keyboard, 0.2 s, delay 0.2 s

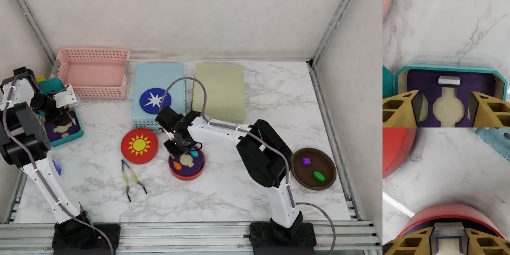R -32 928 457, -14 97 19, 78 -1 63, 25. L -442 899 584, 30 92 24, 45 8 -89, 42. Camera 969, 1 86 51, 100 -1 0

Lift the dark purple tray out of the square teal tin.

R> x25 L> f17 k2 e1 l1 x1
